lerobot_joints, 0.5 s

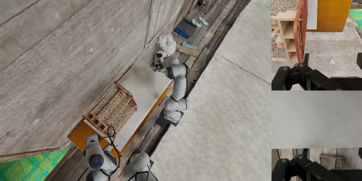R joints -49 38 7 -112 -15 153 58, 467 -752 -11, 2 -7 -100, 100 1 2, 88. L joints -10 -50 9 -127 10 106 -5, 379 377 572, 47 2 -88, -3 100 0, 84. Camera 119 186 1576, 22 -30 -93, -80 -60 0
{"right_j1.pos": -49.4, "right_j2.pos": 38.0, "right_j3.pos": 7.2, "right_j4.pos": -111.7, "right_j5.pos": -14.9, "right_j6.pos": 152.9, "right_j7.pos": 57.6, "right_grip.pos": 100, "left_j1.pos": -9.6, "left_j2.pos": -49.9, "left_j3.pos": 9.3, "left_j4.pos": -127.2, "left_j5.pos": 9.9, "left_j6.pos": 106.2, "left_j7.pos": -5.1, "left_grip.pos": 95}

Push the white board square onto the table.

{"right_j1.pos": -42.0, "right_j2.pos": 32.0, "right_j3.pos": 5.4, "right_j4.pos": -123.1, "right_j5.pos": -14.9, "right_j6.pos": 157.2, "right_j7.pos": 65.0, "right_grip.pos": 99, "left_j1.pos": -9.6, "left_j2.pos": -49.9, "left_j3.pos": 9.3, "left_j4.pos": -127.2, "left_j5.pos": 9.9, "left_j6.pos": 106.2, "left_j7.pos": -5.1, "left_grip.pos": 96}
